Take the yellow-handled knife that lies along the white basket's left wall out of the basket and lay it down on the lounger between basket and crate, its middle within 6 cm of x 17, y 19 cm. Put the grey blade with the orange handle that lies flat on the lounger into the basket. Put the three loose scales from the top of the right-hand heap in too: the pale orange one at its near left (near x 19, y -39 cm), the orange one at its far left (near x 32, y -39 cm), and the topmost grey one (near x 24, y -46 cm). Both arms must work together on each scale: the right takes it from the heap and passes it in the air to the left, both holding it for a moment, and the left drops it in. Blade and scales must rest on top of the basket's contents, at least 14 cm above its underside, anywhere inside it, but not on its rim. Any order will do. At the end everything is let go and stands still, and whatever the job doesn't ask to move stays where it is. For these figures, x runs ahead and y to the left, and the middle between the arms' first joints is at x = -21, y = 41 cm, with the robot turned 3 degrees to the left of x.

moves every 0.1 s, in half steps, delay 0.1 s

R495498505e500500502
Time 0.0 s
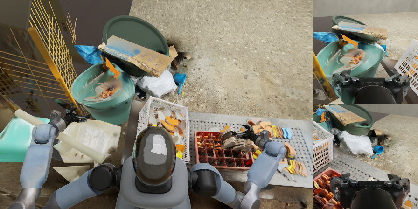C559 R646801389461557572589502546104e618770266 L393759394532556577592500461104e374725247

R480496517502494498500e501502510
R456490534505486493500e502502520
R431484549507478491500e504504530
R411474563508474487500e505502540
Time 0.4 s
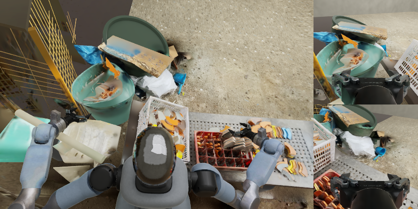C559 R639799394457556571585498553104e618770270 L393759394532556577592500461104e374725247

R390464572512468484500e506502550
R370456576514462482500e507500558
R354450576517458478500e508496564
R339440572521454475500e508492569
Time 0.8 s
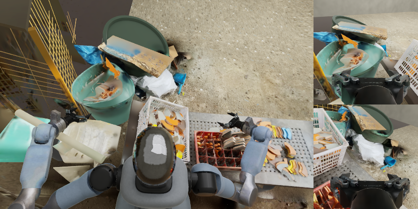C559 R615791409447556564568483571104e619770281 L393759394532556577592500461104e374725247

R326436563523452473500e509488573
R321430552525448471500e510482579
R315428537526446469500e510476581
R315430518528444466500e510470581
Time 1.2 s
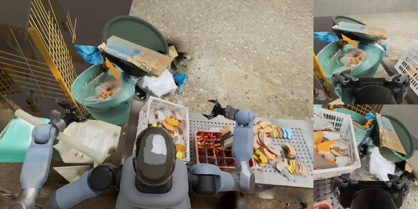C559 R580778420438557553535459584104e621767295 L393759394532556577592500461104e374725247

R315436500530444464500e510464579
R323444483532444464500e509456575
R335452466532444464500e511450573
R351464450530444462500e510446569
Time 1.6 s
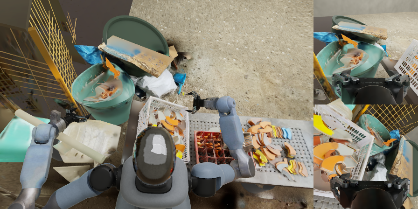C559 R545767418434563541489438578104e622759311 L393759394532556577592500461104e374725247

R364474438530446462500e508440566
R383488430528448462500e509438559
R402498423528448462500e508436551
R422508421526450465500e508434545
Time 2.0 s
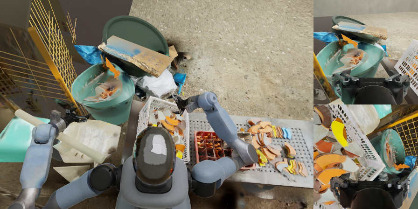C559 R519764403440574530443434549104e624746323 L393759394532556577592500461104e374725247

R440516421522454467500e509434537
R456524423520458467500e508436531
R471526427518462470500e505438528
R484528431515466472500e505442522
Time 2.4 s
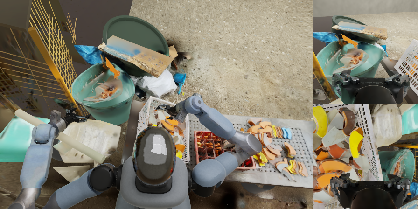C559 R511768390448582526421443524104e625735329 L393759394532556577592500461104e374725247

R495528438513470474500e504448518
R500526448509474477500e504454514
R505524455508478481500e503460510
R508520465506482485500e503468506
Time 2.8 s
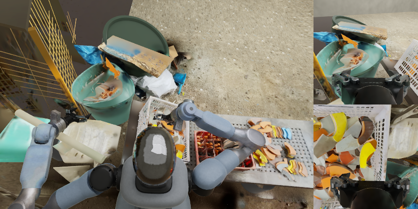C559 R511773379458588523411456505104e626726332 L393759394532556577592500461104e374725247

R507516471503486490500e502476502
R504508483501492494500e502486502
R501504494e500494500
R502504496
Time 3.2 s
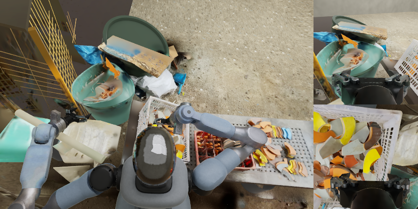C559 R511775376460589522408460498104e626722333 L393759394532556577592500461104e374725247

R502504498
hold
hold
hold
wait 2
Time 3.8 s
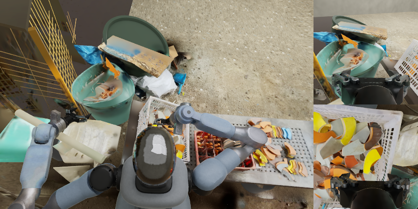C559 R512775376461589522408460498104e626723333 L393759394532556577592500461104e374725247

hold
R489528505502506500460
R479554513502512502460
R470568506498510502460
R480548504500508502472
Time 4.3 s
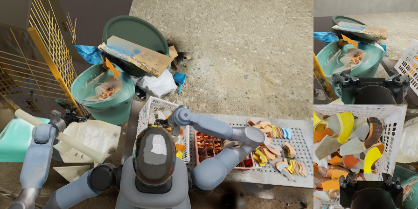C559 R509783378462588526409459503063e625725335 L393759394532556577592500461104e374725247

R483540506500504502484e489506511
R485538506498502500492e490502513
R487534508
R487526510
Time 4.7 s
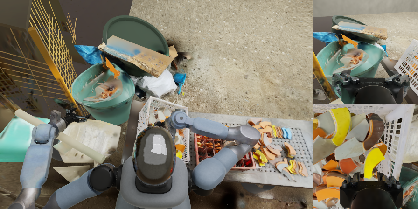C559 R506790380462588527409459504048e622728337 L393759394532556577592500461104e374725247

R491524507500502500500
R493520505
R492516503
R492514503500502502500
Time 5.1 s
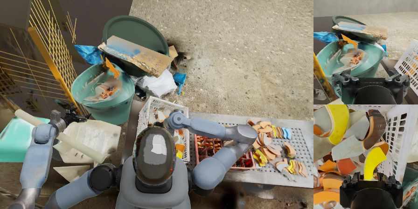C559 R504794381462588528409459505047e621730338 L393759394532556577592500461104e374725247

R492516503
R494516503
R494512503
R496506500
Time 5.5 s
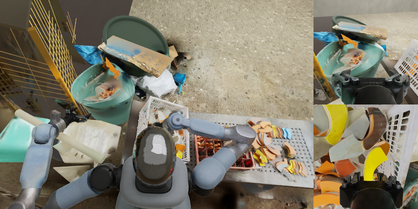C559 R503796382461588528409458505047e620731338 L393759394532556577592500461104e374725247

hold
hold
hold
R498500500498502500460
R498500500498502500460
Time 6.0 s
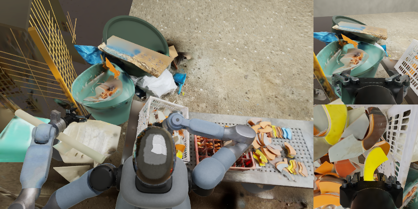C559 R503796382461588528409458506037e620731338 L393759394532556577592500461104e374725247

R500500502500500500463
R500500502500500500466
R500500502500500500467
R500500500500500500467
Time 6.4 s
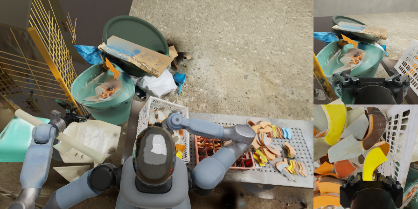C559 R503796382461588528409458506034e620730338 L393759394532556577592500461104e374725247

R516476500500500496490
R530450498499500494490
R543430503503500492490
R551426502503500492490
R557438501503500492490
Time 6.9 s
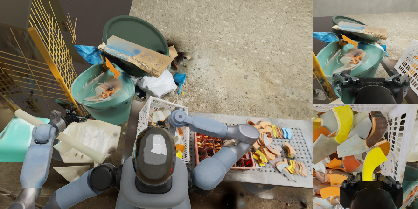C559 R511787380467591526407464507034e623724336 L393759394532556577592500461104e374725247

R563450502505500493490e536446461
R562458497503500494490e537446455
R568476496503500494490
R572494495505500495490
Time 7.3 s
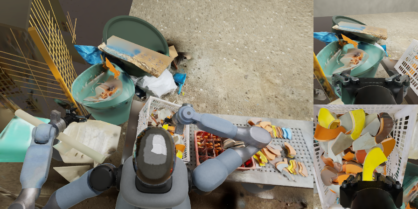C559 R524779381471592528405468507034e630717328 L393759394532556577592500461104e374725247

R574502493505500495490
R545504492
R544506495
R558512493504500500490
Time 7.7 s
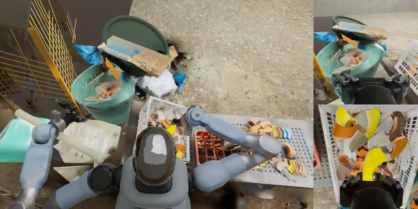C559 R535779380473591530405470505034e637715315 L393759394532556577592500461104e374725247

R574514495506502497490
R543510489
R545510490502500498490
R557514491504500498490
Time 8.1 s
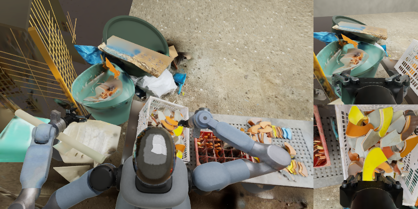C559 R547781380474591534404471505034e641713302 L393759394532556577592500461104e374725247

R573518491504502498490
R543512491
R545512492502502498490
R558514495504500498490
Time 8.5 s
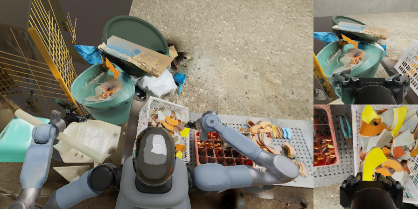C559 R558783379476590537404472505034e643711290 L393759394532556577592500461104e374725247

R573520491504502498490
R545514492
R545520492502502498490
R554526495
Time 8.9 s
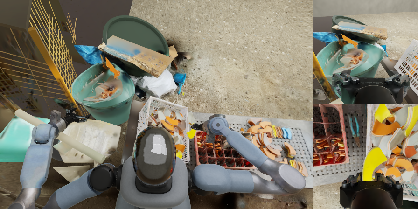C559 R571787379477589540404474504034e643709278 L393759394532556577592500461104e374725247

R566532492502502498490
R544522495
R529526492502502498490
R526530495
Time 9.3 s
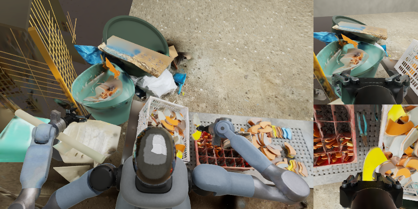C559 R579791378479588542403475504034e642707272 L393759394532556577592500461104e374725247

R523530491
R520524496
R516518496502500500490
R514516496
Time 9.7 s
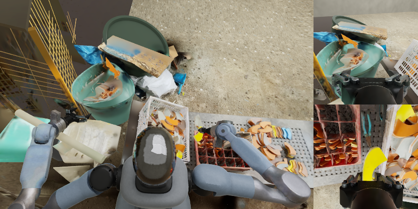C559 R583796378479588542403475504034e642706270 L393759394532556577592500461104e374725247

R512514497
R510514499
R512512497
R512512497502502500490
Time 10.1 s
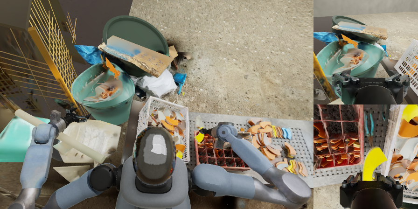C559 R585798378479588543403475504034e642706269 L393759394532556577592500461104e374725247

R508508497
R502506496
hold
hold
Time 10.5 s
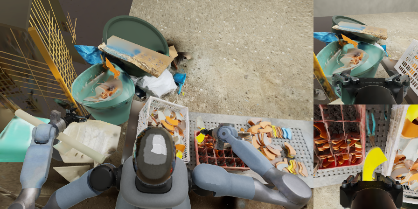C559 R586800378480587544403475505034e642706270 L393759394532556577592500461104e374725247

hold
R490530497498500504490
R482558498499498508490
R477574495499498508490
R487550495
R479550496495498507490
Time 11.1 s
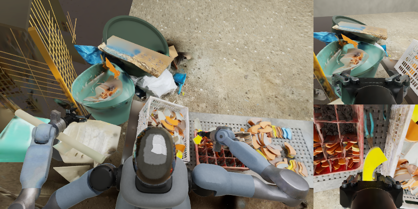C559 R582810377476587544404471504034e643707274 L393759394532556577592500461104e374725247

R472558503493498509490
R470570500491498509490
R482546498495500505490
R480546498495498507490
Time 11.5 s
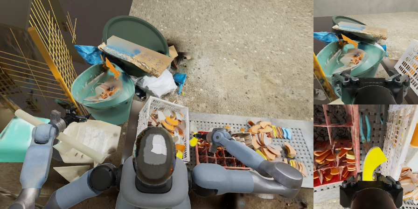C559 R577821377470587540406466504034e643711283 L393759394532556577592500461104e374725247

R470556502493496511490
R464568500490496513490
R482544502493498507490
R482544502494498501490
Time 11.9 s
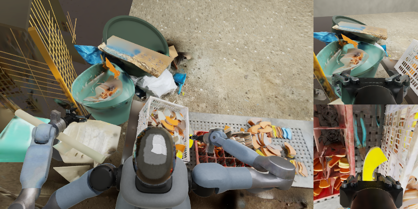C559 R571831378463586534409459503034e643715291 L393759394532556577592500461104e374725247

R472554501492498497490
R471548497492498499490
R476548501493498493490
R474558503491498489490
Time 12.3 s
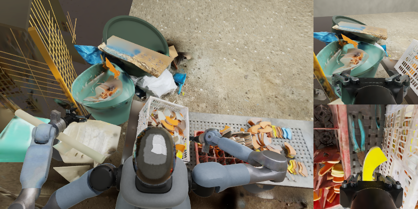C559 R567840378465589530407463504034e641721300 L393759394532556577592500461104e374725247

R470542500493496493490
R484542500493498495490
R486548502494498497490
R480548500494498499490
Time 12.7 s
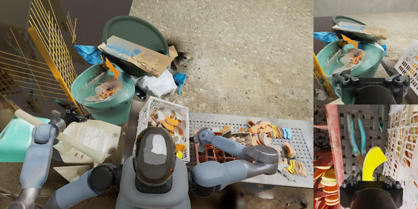C559 R560851378468592524406466504034e638727308 L393759394532556577592500461104e374725247

R494528501
R500522500498500496490
R502524500499500494490
R500526498
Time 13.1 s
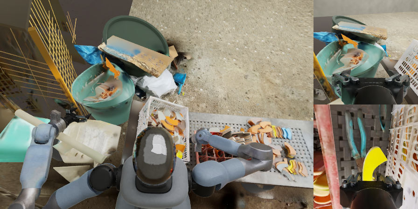C559 R560856378470593523405468504034e636730313 L393759394532556577592500461104e374725247

R502522498498500496490
R502518500498500496490
R504520498499500494490
R505522495499500494490
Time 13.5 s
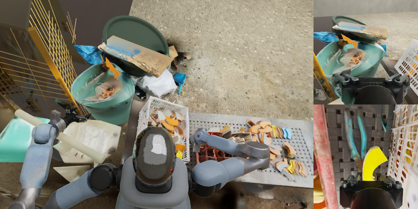C559 R559858379471593523405469504034e634731314 L393759394532556577592500461104e374725247

R507524495497500494490
R509524493497500494490
R511520493
R500500500500500500490
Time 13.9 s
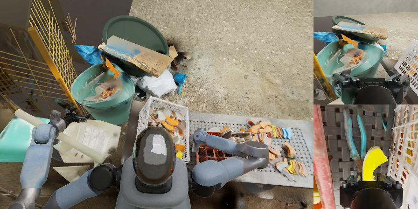C559 R559858379472593523405470504034e634732315 L393759394532556577592500461104e374725247

R500500500
R502500498
hold
hold
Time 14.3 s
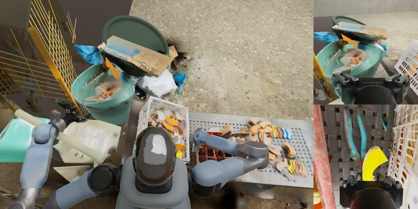C559 R559858379471593523405470504034e634732315 L393759394532556577592500461104e374725247

hold
R499498494500500502490
R497498488501500506490
R492496485503500510490
R490496483503500510490
R490496483501500510490
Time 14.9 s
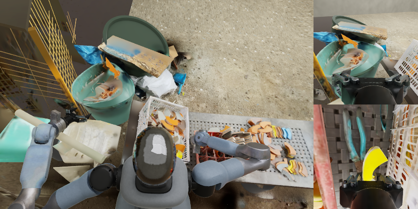C559 R558858378467591525406465504034e635731312 L393759394532556577592500461104e374725247

R493498489501500506490
R495500489501500506490
R494500485501500508490
R494502483499500508490
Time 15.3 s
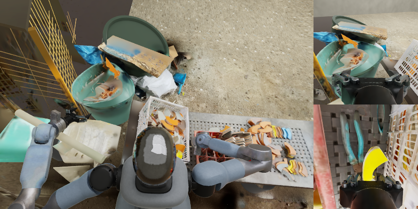C559 R557857376462589526409460503034e636731310 L393759394532556577592500461104e374725247

R494502481499500506490
R494502485
R496508484
R494510485
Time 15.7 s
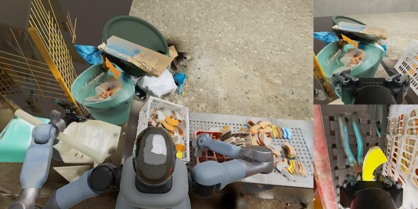C559 R556857375460587527410457503034e637730309 L393759394532556577592500461104e374725247

R494514485
R496518486498496498490
R500500500500500500490
R500500500
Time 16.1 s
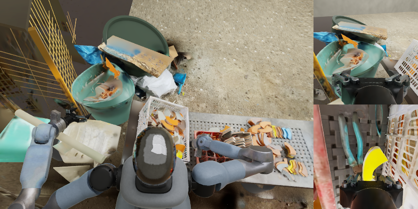C559 R556857375459587528410457503034e637730309 L393759394532556577592500461104e374725247

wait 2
R500500498
R500496498
R494498497
R490498497
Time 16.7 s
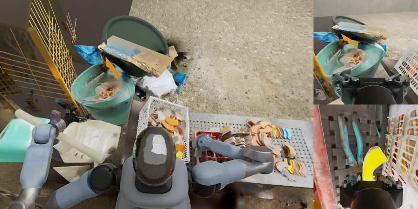C559 R556857375460587528410457504034e637730309 L393759394532556577592500461104e374725247

R490500497
R492500497
R492500497
R492500497
R492500497
R494500497
R494500497
R494498499
R494500499
R500502498500498496490
R506504497499498492490
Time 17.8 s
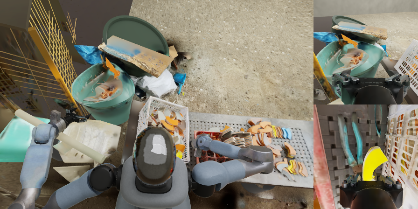C559 R556857375461588528409458504034e637731309 L393759394532556577592500461104e374725247

R508504497499498494490
R512504497499498492490
R516506496499498490490
R518506496499496488490
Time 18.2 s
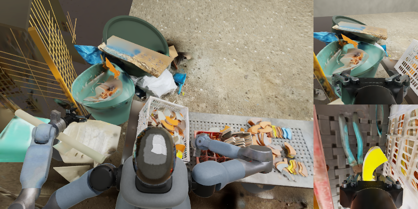C559 R556857374464589527407462503034e636731310 L393759394532556577592500461104e374725247

R522506495498496486490
R520506498499500488490
R514504498499500494490
R512504499
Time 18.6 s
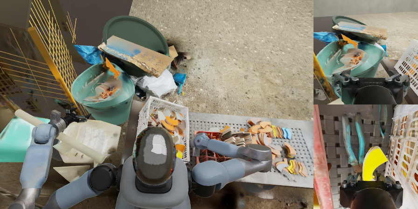C559 R557857374469591526406467501034e636731311 L393759394532556577592500461104e374725247

R512504499
R512504499
R512504499
R512504499
R512504499
R510504499
R510504499
R510504499
R512504499500502496490
R516504500499502492490
R518504500499502490490
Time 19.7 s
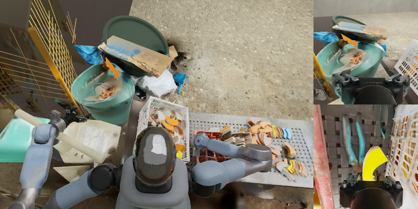C559 R559857374471592526405470502034e636731311 L393759394532556577592500461104e374725247

R516506498499500490490
R512502499499500494490
R508500499
R506496499
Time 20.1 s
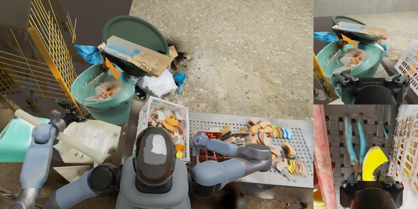C559 R559857374474593526404472501034e636731311 L393759394532556577592500461104e374725247

R502492500
R494492497500500504490
R485494496503498510490
R481494494503498512490
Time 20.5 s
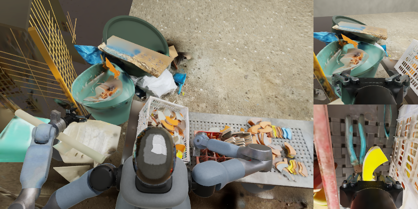C559 R559857373472592526404471501034e636730310 L393759394532556577592500461104e374725247

R483496494503500512490
R486494500503500510490
R492496501
R497496506
